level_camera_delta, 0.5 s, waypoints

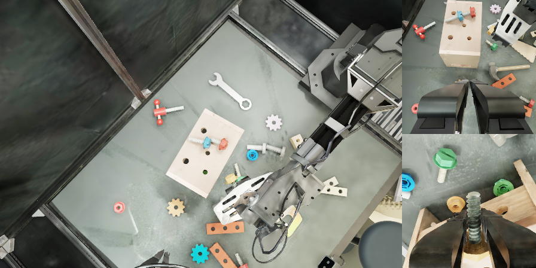R 89 663 -18, -7 99 12, -86 0 -52, 10. L -70 501 -137, 31 74 60, 89 -1 -45, 0. Camera 807, 0 98 18, 100 0 0

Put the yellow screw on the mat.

R557574466500500501490 L500500500
